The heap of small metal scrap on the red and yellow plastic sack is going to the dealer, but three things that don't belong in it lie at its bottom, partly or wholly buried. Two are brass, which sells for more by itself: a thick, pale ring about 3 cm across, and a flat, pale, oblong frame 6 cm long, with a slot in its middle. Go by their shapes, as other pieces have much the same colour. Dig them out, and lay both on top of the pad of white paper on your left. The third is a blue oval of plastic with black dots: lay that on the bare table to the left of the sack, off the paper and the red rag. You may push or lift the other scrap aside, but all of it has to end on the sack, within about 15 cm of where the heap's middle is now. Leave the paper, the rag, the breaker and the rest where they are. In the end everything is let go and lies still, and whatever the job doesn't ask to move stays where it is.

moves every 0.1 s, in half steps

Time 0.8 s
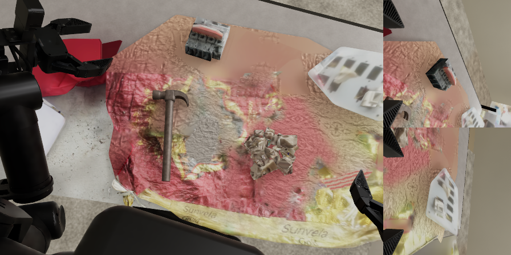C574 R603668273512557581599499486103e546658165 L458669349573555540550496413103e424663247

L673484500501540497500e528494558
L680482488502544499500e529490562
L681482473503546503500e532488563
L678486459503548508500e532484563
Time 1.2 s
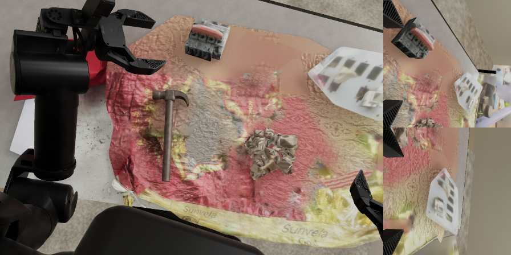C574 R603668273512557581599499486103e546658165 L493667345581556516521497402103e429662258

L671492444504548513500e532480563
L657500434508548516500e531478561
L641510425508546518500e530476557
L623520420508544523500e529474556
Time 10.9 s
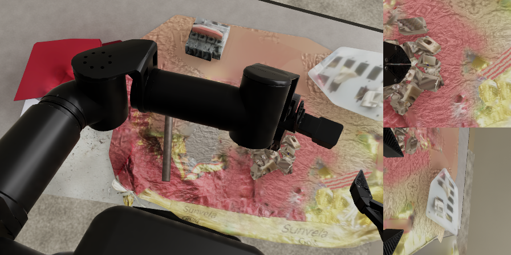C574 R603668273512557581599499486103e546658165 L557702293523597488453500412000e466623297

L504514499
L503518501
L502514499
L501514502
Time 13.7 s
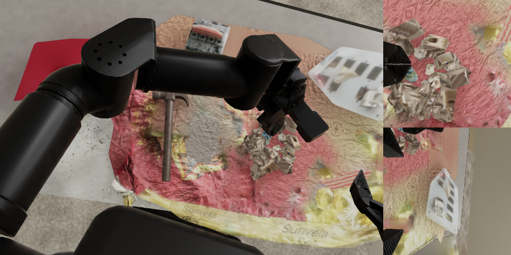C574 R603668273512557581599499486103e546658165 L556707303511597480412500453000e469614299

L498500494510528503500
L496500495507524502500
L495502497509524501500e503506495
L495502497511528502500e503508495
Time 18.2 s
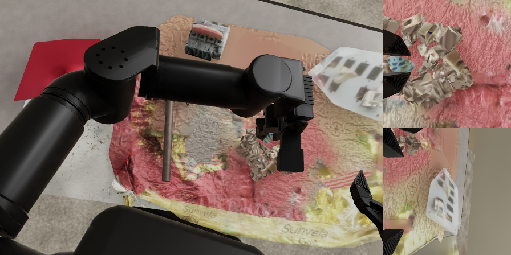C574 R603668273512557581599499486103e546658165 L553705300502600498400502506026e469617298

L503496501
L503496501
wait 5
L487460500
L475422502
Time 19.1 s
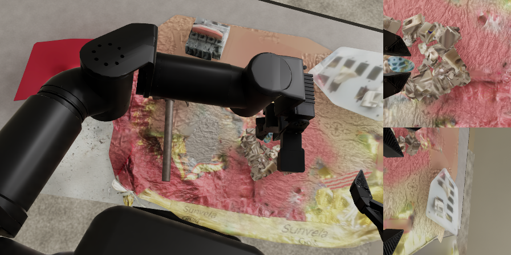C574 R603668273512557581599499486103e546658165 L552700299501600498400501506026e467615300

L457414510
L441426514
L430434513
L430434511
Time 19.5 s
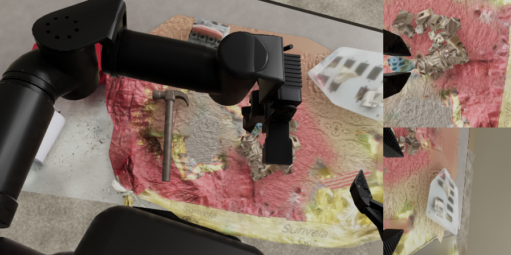C574 R603668273512557581599499486103e546658165 L540685301501600498400501506026e454609307

L430434511
L430434513
L432434512
L432434512e429446514
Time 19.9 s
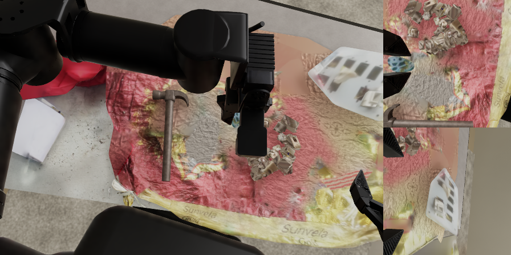C574 R603668273512557581599499486103e546658165 L528674302501600498400501506026e442605310

L458460508e456456508
L485482511
hold
hold
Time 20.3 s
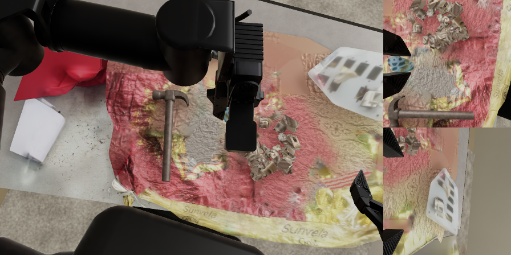C574 R603668273512557581599499486103e546658165 L523668303502600498400502506026e436599312

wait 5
L493504504500498500490e494500500
L474514517500490500490e477496499
L448528533501480502490e453490499
L418540545501470504490e429486497
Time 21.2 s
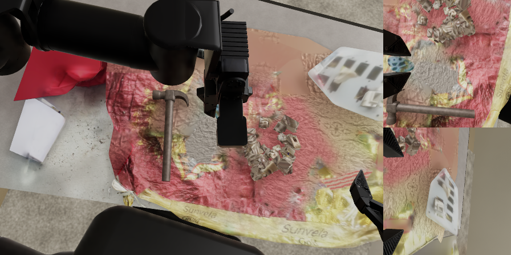C574 R603668273512557581599499486103e546658165 L517672307502600499400502496026e429598311

L391548554501460504490e410482490
L367554556501452504490e392480482
L345556553501446504490e380480469
L333556542501442504490e373482454
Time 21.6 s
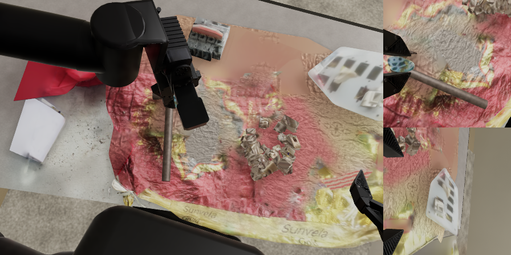C574 R603668273512557581599499486103e546658165 L490684317500600500407500462026e408595306

L325554526501438502490e372486440
L324552505502436499490e374490427
L330548484502436499490e380496414
L344544464500438500490e395504407
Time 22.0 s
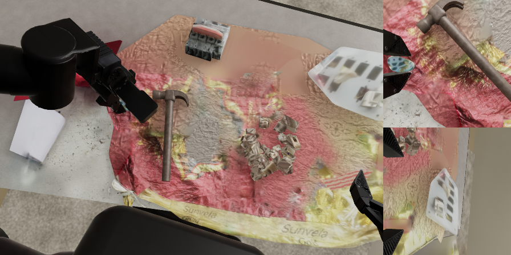C574 R603668273512557581599499486103e546658165 L457694318500600502433502426026e385593292

L366538448499442498490e408510404
L388534439499448496490e424514406
L413528437497456497490e441516412
L438520443497464499490e457516428
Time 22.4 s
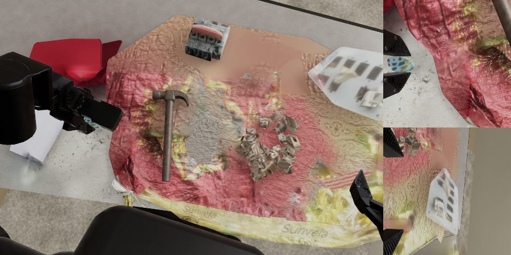C574 R603668273512557581599499486103e546658165 L436700307502600502462502407025e371596275

L457518449497474499490e471512446
L475512464497486499490e483510463
L492502488499494498490e492506482
L502496506
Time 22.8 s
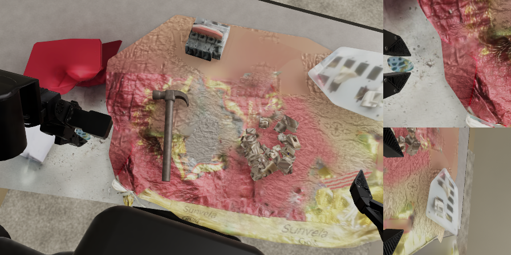C574 R603668273512557581599499486103e546658165 L431703301502600501471501404025e367597268

L501498504
hold
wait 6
L500512500
L499524498
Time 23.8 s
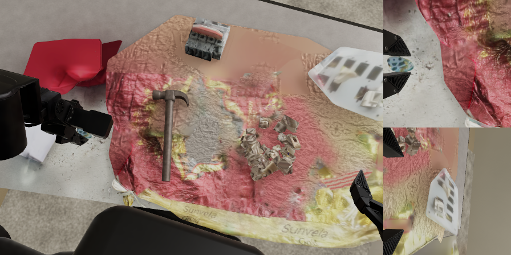C574 R603668273512557581599499486103e546658165 L432703302503600502471503404025e367597269

L495520497
L494522496
L495528497
L496520495
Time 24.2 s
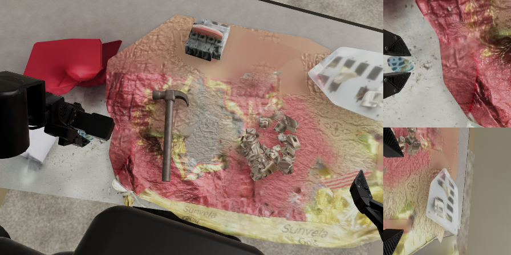C574 R603668273512557581599499486103e546658165 L432708302503600502471502404025e369597271

L497516497
L497518499
L495520497
L495516497
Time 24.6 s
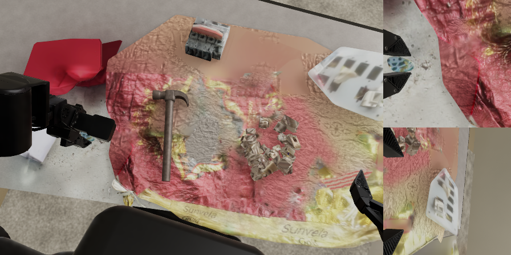C574 R603668273512557581599499486103e546658165 L432710302503600502471502404025e370597273

L497510497499500503516
L497504497499498503516
L497502497500500500513
L497502499500500500506
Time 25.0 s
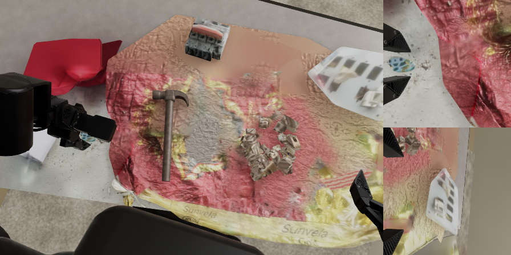C574 R603668273512557581599499486103e546658165 L431711302502600502471502404039e370597274

L497502497
hold
hold
hold
L500474500
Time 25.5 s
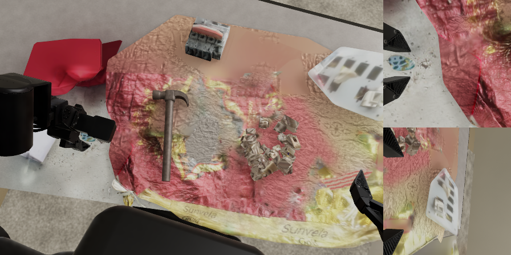C574 R603668273512557581599499486103e546658165 L431711301502600501471501404039e370597274

L500448500
L528432501501500497538
L548428498501498497538
L560424497503502497529
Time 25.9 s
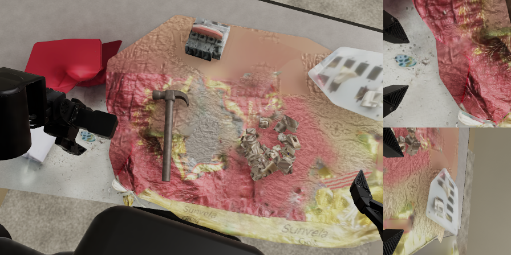C574 R603668273512557581599499486103e546658165 L435698299501600499473500404071e370596273

L561422500504504499512
L561422498
L563422504506504498500
L561422505506504498500
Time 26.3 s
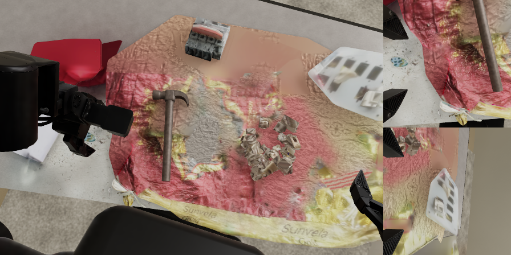C574 R603668273512557581599499486103e546658165 L446684297501600499473500404077e376590284

L560422503506504498500
L540452505
L518482511
L501500502
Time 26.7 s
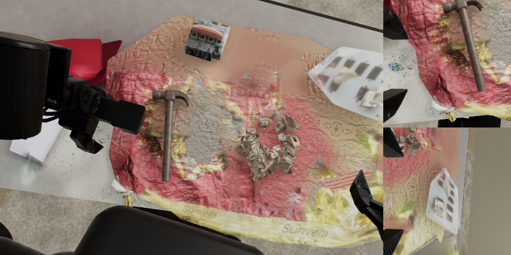C574 R603668273512557581599499486103e546658165 L452676297502600501471502404077e382586290

hold
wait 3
L508500504e504500505
L525500517499502496500e513500513
L552502535499506492500e525500525
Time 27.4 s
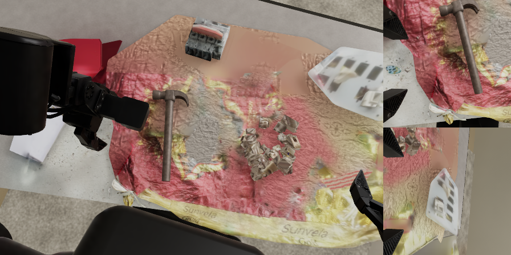C574 R603668273512557581599499486103e546658165 L456676300504600501470502405077e384586292

L576506548499510490500e542502536
L599508555499514490500e558506548
L621512558500520487500e573512553
L641514556499526485500e586520555
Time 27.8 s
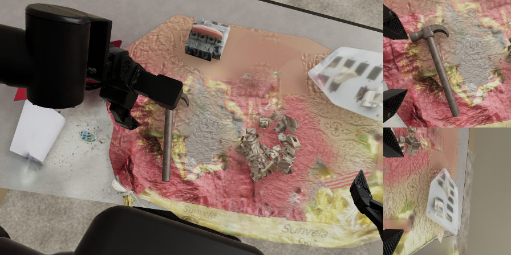C574 R603668273512557581599499486103e546658165 L474677310512599501462505408077e394587300

L653518547499530484500e596530552
L664524535499532484500e606540546
L666530517498536488500e617550541
L668534498497540491500e624560530
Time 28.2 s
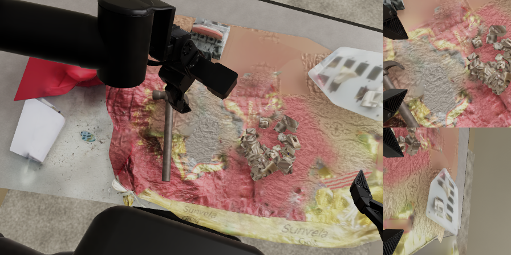C574 R603668273512557581599499486103e546658165 L510681319523597496440511421077e417596309

L662538479495542491500e623566515
L650544464496540493500e621568501
L634548453497538497500e617568490
L617548439497538499500e611568477
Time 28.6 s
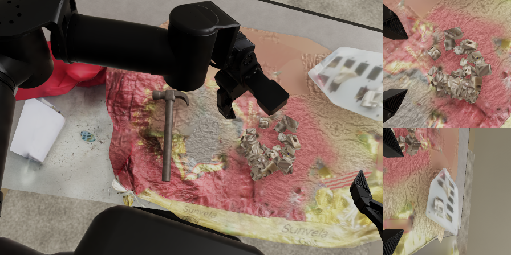C574 R603668273512557581599499486103e546658165 L539688314525596488420513441077e440608309

L598546435496534501500e600562470
L579544435497530503500e587556464
L562540439497526505500e574548464
L547534444497520505500e561538467
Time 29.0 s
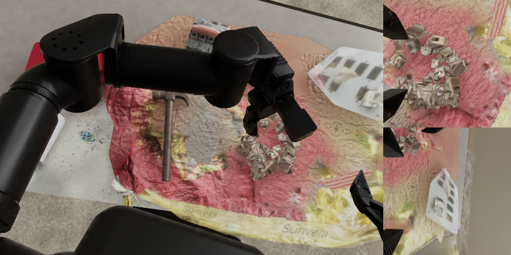C574 R603668273512557581599499486103e546658165 L553696303519597483410510459077e456618303

L532526457497514503500e544526473
L519514475498510501500e524516483
L508506491e510506492
hold
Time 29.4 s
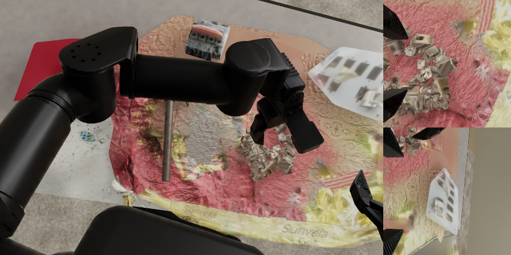C574 R603668273512557581599499486103e546658165 L556699298517597481407509464077e461621300

hold
hold
hold
L500502500500500500478
L500504500500500500478
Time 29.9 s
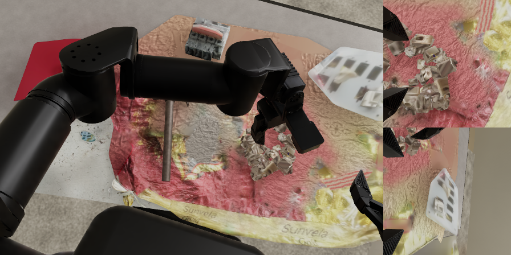C574 R603668273512557581599499486103e546658165 L556699298517597481407509464074e461621300

L498510501500500500463
L497516499500500500474
L497522499501500502467
L498522501501500502478
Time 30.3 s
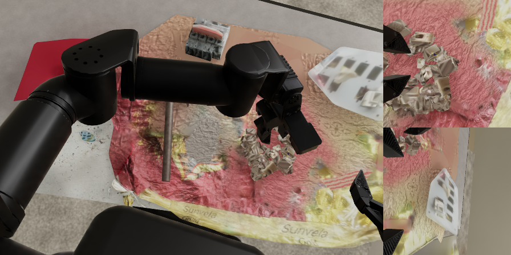C574 R603668273512557581599499486103e546658165 L556702298517597481407509464030e461622300

L500516500500500500486
L500516500500500500493
L500520500
L497524499
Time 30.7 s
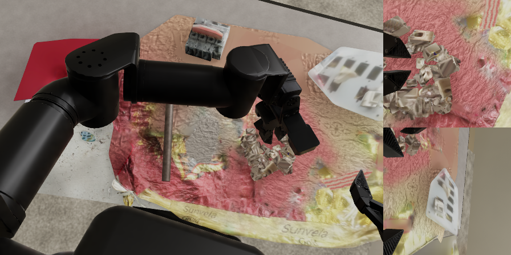C574 R603668273512557581599499486103e546658165 L556705298517597481407509464019e462623299

L497516499
L499514498
L502516499
L500514500
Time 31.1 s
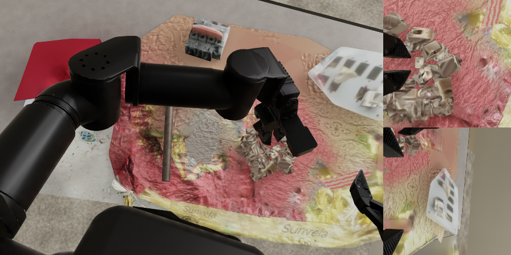C574 R603668273512557581599499486103e546658165 L556708298517597481407509464019e463624298

L505508496500500500509
L511504494500500500509
L510502492500500500508
L508502491
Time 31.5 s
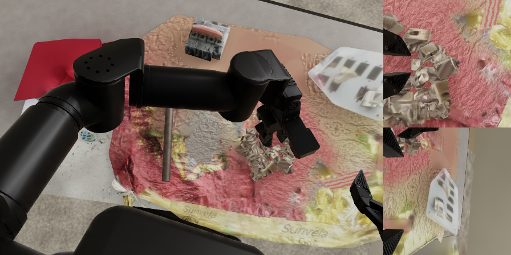C574 R603668273512557581599499486103e546658165 L558708297517597481407509464027e464625297

L505502490
L504502488
L502502489
L502502487
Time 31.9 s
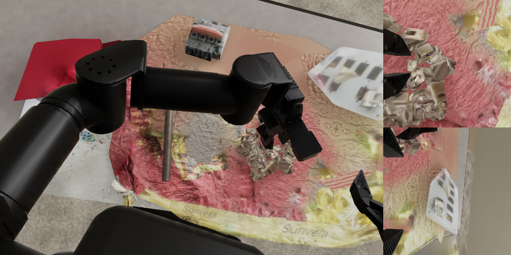C574 R603668273512557581599499486103e546658165 L559708296517597481407509463028e465625297

L502504487
L504502486
L504502486
L501502485
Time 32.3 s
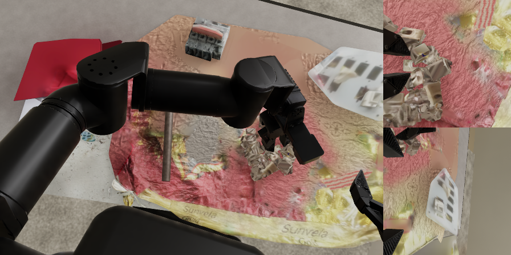C574 R603668273512557581599499486103e546658165 L559708294517597481408509463028e465625296

L502504487
L502504487
L502502487
L501502485
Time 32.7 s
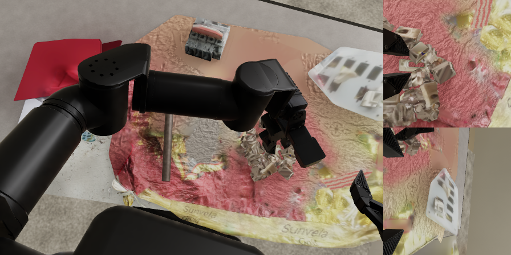C574 R603668273512557581599499486103e546658165 L560708293517597481408509463028e465625296

L501504489
L500504494
L499502496
L499502496
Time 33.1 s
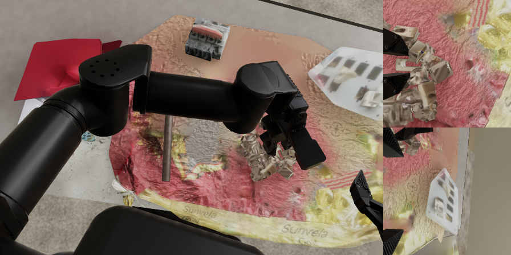C574 R603668273512557581599499486103e546658165 L560708292517597481407509463028e466626296

L499502496
hold
hold
hold
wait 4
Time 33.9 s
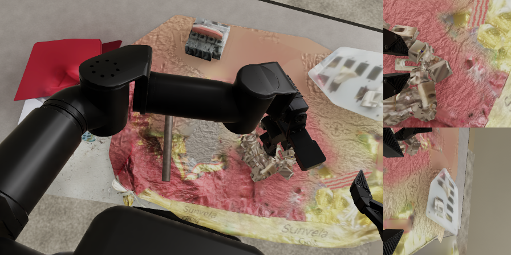C574 R603668273512557581599499486103e546658165 L560709291517597481407509463028e466626296

hold
hold
L501502502500500500492
L501500502500500500492
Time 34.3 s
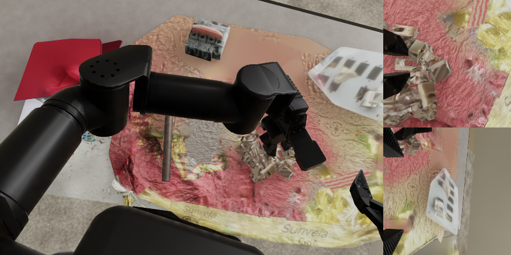C574 R603668273512557581599499486103e546658165 L560709291517597481407509464025e466626296

L501500502500500500474
L501498504500500500478
L501498504500500500481
L501498504500500500482
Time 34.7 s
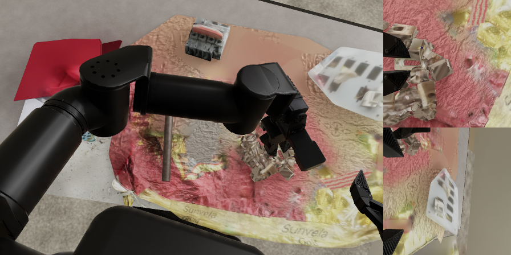C574 R603668273512557581599499486103e546658165 L560709291517597480407509464020e466626296

L501498504500500500482
L496498514
L493496523
L492496526
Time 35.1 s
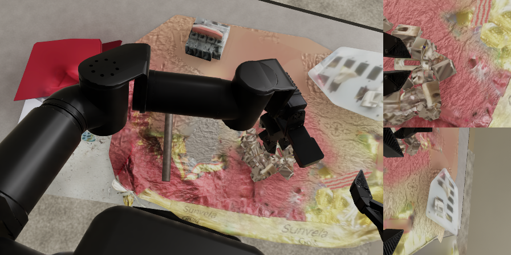C574 R603668273512557581599499486103e546658165 L559709293517597480407509464020e465625296

L494496519
L495494516
L495492516
L496490518
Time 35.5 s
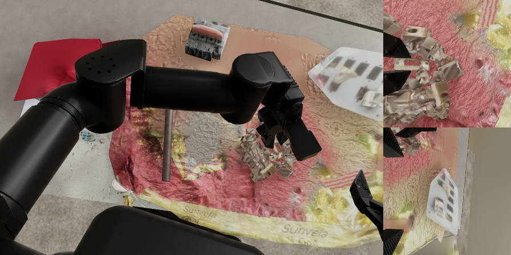C574 R603668273512557581599499486103e546658165 L558708296516597481407509464020e464624297

L495492516
L494492515
L495494510
L493476511
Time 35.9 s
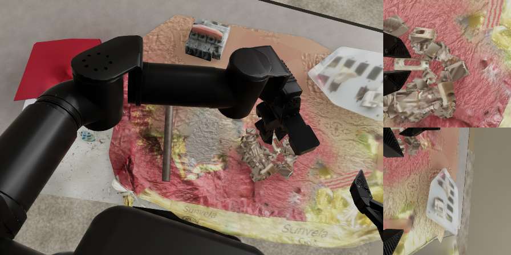C574 R603668273512557581599499486103e546658165 L557707299516597481407508464020e463624298

L489456512
L496464512
L500484506
hold
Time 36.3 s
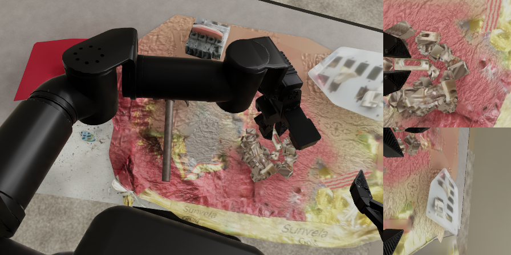C574 R603668273512557581599499486103e546658165 L556702301517597481407509464020e462622300

hold
hold
L487462500
L475426502
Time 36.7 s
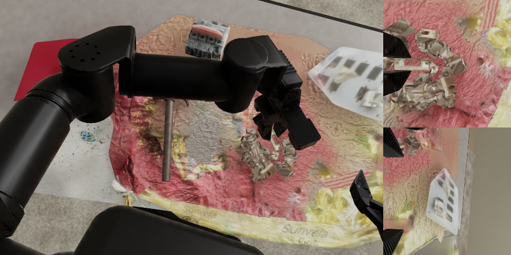C574 R603668273512557581599499486103e546658165 L554698300516597480407508464020e459620301

L459416510
L443428513
L432436512
L432436512
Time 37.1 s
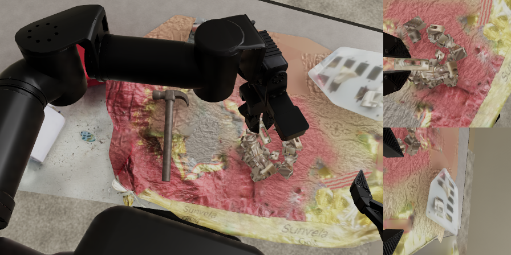C574 R603668273512557581599499486103e546658165 L543683301516597480407508464020e447615307

L432436512
L430436513
L432436512
L432436512
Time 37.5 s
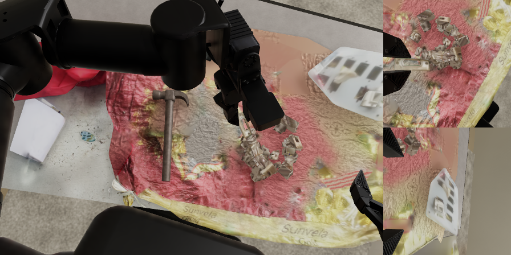C574 R603668273512557581599499486103e546658165 L529671302516597480407508464020e434610309

L459462510
L487486506
hold
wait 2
L497502503502498499490e494500500
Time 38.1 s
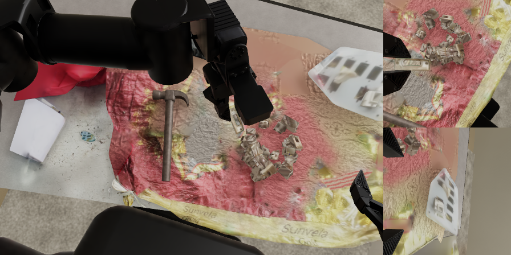C574 R603668273512557581599499486103e546658165 L525668303517597481407509464020e428608309

L484508514502494499490e483496499
L462516530501490502490e465494497
L440524546501484504490e447490495
L420532557502478506490e431486490
